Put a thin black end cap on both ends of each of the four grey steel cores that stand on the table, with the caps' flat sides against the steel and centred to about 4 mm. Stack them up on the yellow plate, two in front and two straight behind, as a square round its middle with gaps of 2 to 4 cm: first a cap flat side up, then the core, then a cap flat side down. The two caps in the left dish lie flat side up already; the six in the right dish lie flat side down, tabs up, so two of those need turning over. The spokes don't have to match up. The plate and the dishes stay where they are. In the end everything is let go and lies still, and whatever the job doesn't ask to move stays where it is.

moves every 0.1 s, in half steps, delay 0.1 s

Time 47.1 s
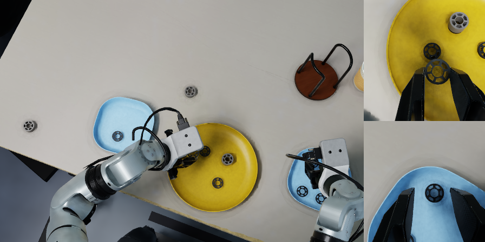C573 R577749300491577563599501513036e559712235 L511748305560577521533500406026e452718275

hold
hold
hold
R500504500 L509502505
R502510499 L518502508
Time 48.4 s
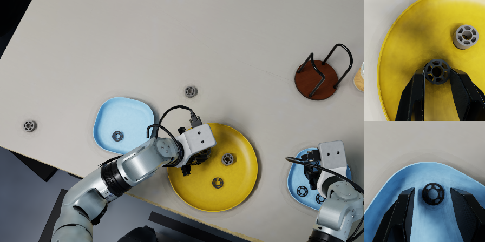C573 R578755301491576564599501513036e558713235 L518754307561576520534498406026e457719276

R497508497 L499502503
R496508495 L499502503
R498508494 L499502503
R497508497
R497504499
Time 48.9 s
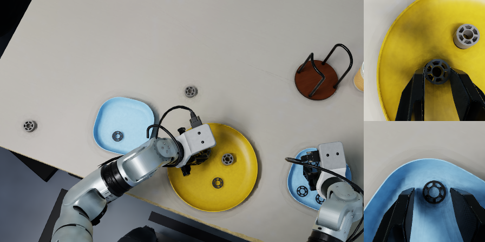C573 R578755301491577563599501513036e558713235 L518754307561577520534498406026e457719275

hold
hold
hold
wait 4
R500500500500500500479 L500500500500500500514
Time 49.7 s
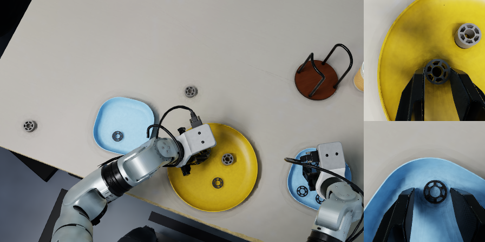C573 R578756300491577563599501513036e558713235 L518754308561577521533499406026e457719276

R500500500500500500479 L500500500500500500514
R500500500500500500489 L500500500500500500510
R500500500500500500493
R500500500500500500493
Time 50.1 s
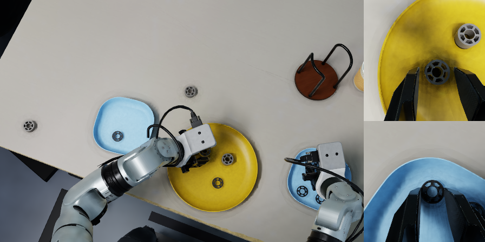C573 R578756300491577563599501513023e558713235 L518754308561577521533499406038e457719276

R500500500500500500493
hold
R500492500 L500494500
R500484500 L500488500
R500472500 L500478500
R502462499 L501470502
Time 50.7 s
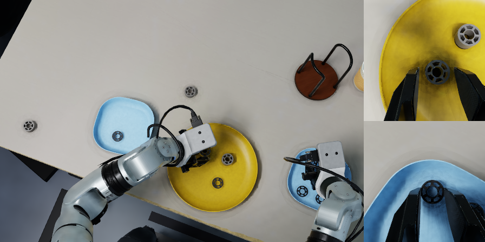C573 R577754301491577563599501513023e558713235 L518753308560577521533500406038e458719276

R478456498500494500490 L495464519500494496500
R454450499500486500490 L491462536500490494500
R420458496503478501490 L484470562501484491500
R400472489501474502490 L478480580501480491500
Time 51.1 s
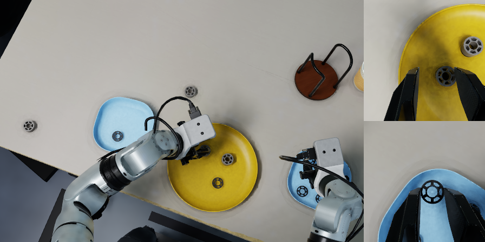C573 R573747300489577562598500518023e559713234 L517747313561575525537501407038e458716278

R383484489501470502490 L476494594503476490500
R373492491501466502490 L477498602504474490500
R379502489501468502490 L475508603504474490505
R387508488501470502490 L475510599504474490505
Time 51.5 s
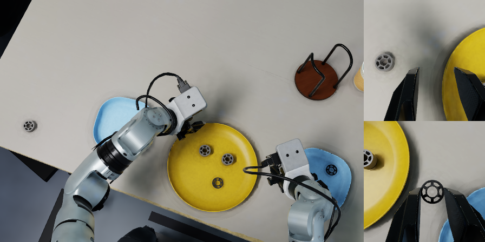C573 R552745298477577559593501536023e557716232 L514746328561572534549500413039e459713282

R407510490500476500490 L478514580504480490500
R423512490500480500490 L482514568503482492500
R449512492498486501490 L488512546502488495500
R470510495500492500490 L492510529501492497500
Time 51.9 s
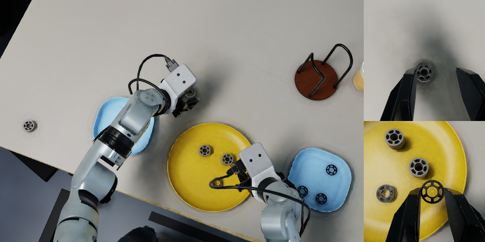C573 R536747296467577555587501550023e553720233 L511748342559568543559499420042e463710284

R488506498 L494504513
R496502502 L500498506
L503494503
L502494504
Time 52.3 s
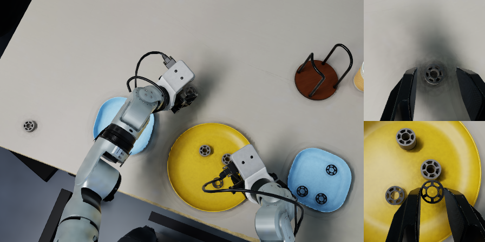C573 R533748296466577554585501552023e552720233 L510750344558568545561499421042e465708285

L503494503
L503492503
L501494502
hold
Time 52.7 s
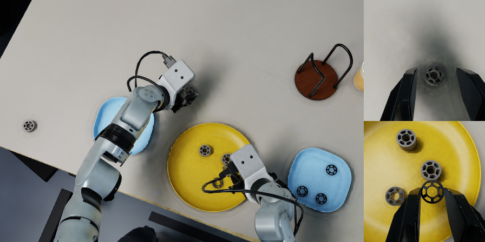C573 R533748296466577554585501553023e552720233 L510750345559567545561499421042e465708285

hold
hold
hold
R495500509 L500506500
R489502515 L500512500
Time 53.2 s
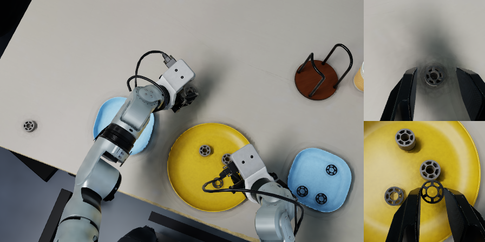C573 R533748296466577554585501552023e552720233 L510749345559567545561499421042e465708285

R485506526 L498524501
R482510529 L500532500
R486512525 L500534500
R490514519 L500532500
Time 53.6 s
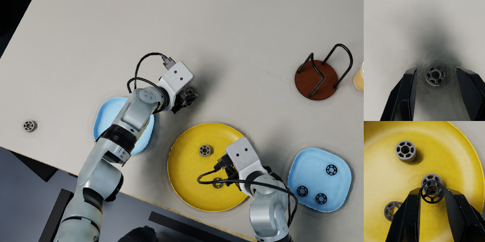C573 R530749300465577554585502552023e550721236 L510753345559567545562498421042e466708285

R496510510 L499526498
R498506505 L501520497
L501512497
L503508497
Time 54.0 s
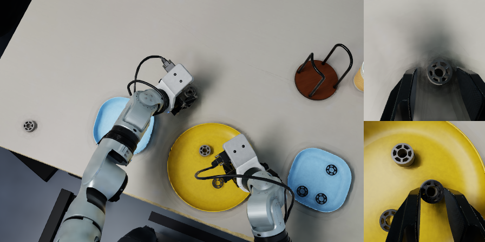C573 R530751302466577554586502552023e548721237 L510756345559567546562498422042e468708285

L500506496
L502504495
L503504497
L498508496
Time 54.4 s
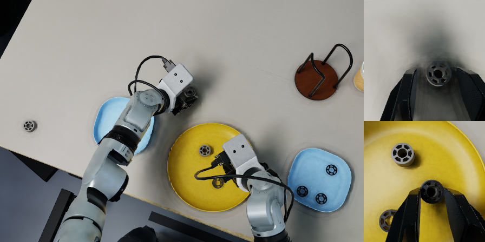C573 R529751302466577554585501552023e548721237 L510756345559566546562499421042e468708285

L498508496
hold
hold
hold
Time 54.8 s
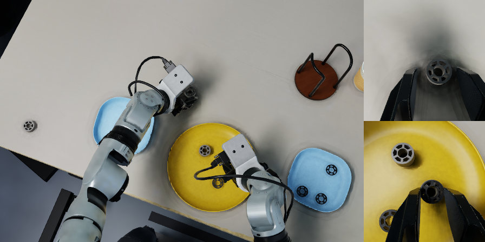C573 R529751302466577554585501552023e548721237 L510757345559567545562499421042e468708285

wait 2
R500500500500500500514 L500500500500500500475
R500500500500500500513 L500502500500500500475
R500500500500500500508 L500500500500500500486
L498500501500500500493
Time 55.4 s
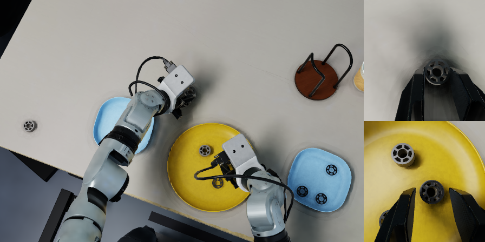C573 R529751302466577554585501552034e548721237 L510757345559567545561499421026e468708285

L498500501500500500493
L498500501500500500493
R500496500 L498492501
R500492500 L498484501
R509484494496506500500 L500470500
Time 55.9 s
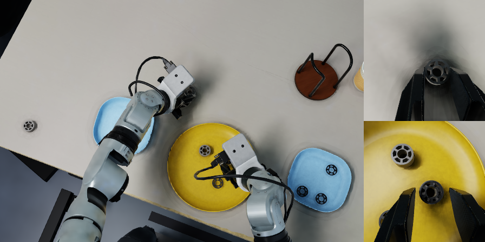C573 R530751302466577554585501552035e549720238 L510756345559567545561499421026e468708285

R516476491494510500500 L502458499
R536474483490522502500 L505452476501504497490
R554476474487534501500 L509452453500506496490
R570482465483544500500 L517454420500512496490
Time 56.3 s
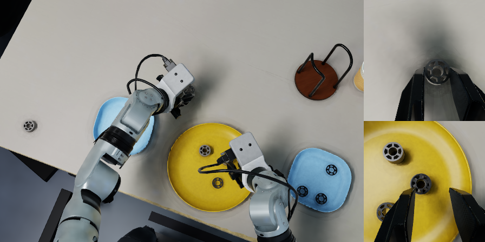C573 R535747301473580554590501544035e550719238 L509751342558568544560500420026e463710284

R586490467484544504500 L524456400500516496490
R557492475485536500500 L517466430500512496490
R554496474483540500500e557448486 L516474422502512495490
R565502463476550499500e559440485 L513486400501514497490
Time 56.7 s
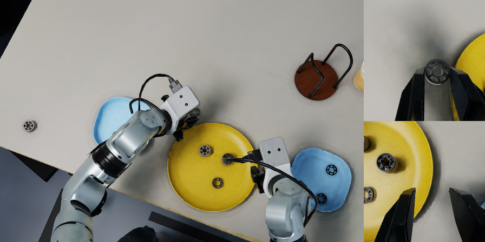C573 R548745297486584553597502522035e554716237 L512747327562568539553500415026e457717278

R568498449473556507500e552446483 L519490371500520496490
R573494447474562511500 L524488367502522495490
R568498455479556511500 L521496375503520497490
R559506465482546509500 L518498385501518497490
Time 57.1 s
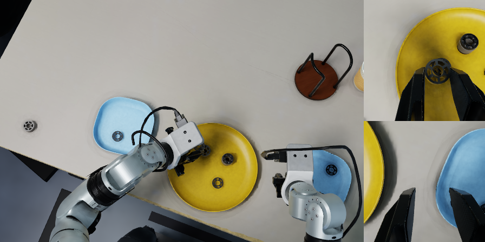C573 R562746290504591542600500491035e561709235 L515746306567568532543499410026e453723270

R552508474487534505500 L514502408501516497490
R544508480491528504500e517476489 L511506422499512498490
R529506486494520502500e517476489 L509508447500508500490
R513508490494512502500 L505506465
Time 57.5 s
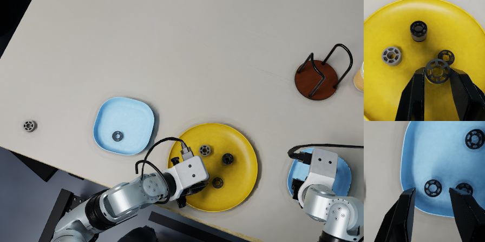C573 R571747285512594533595499470035e563707234 L517747290570567526535500406026e452726263

R497508497498504505500 L502504484
L499504492
L500502496
L498502496
